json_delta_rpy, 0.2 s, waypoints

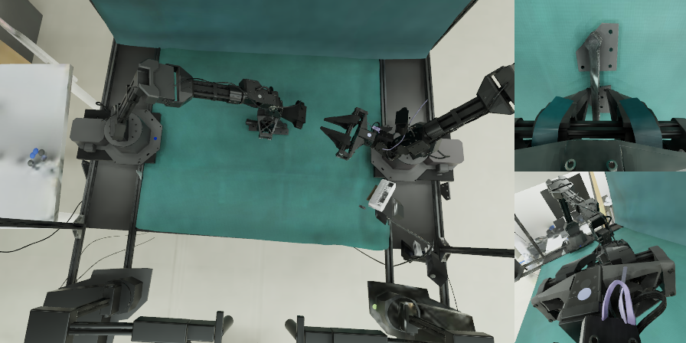R 19 -173 204, 34 94 -1, 94 -34 0, 23. L 76 7 20, 0 7 -100, -100 4 0, 23. Camera -313 13 1048, 21 1 -98, 6 -100 0

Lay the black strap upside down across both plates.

{"right": {"position": {"x": 0.7, "y": -0.2, "z": 0.8}, "rotation": {"roll": -0.2, "pitch": 0.3, "yaw": -0.3}, "grip": 0.33}, "left": {"position": {"x": -1.4, "y": 15.3, "z": 48.2}, "rotation": {"roll": -8.8, "pitch": -0.1, "yaw": 0.1}, "grip": 0.37}}
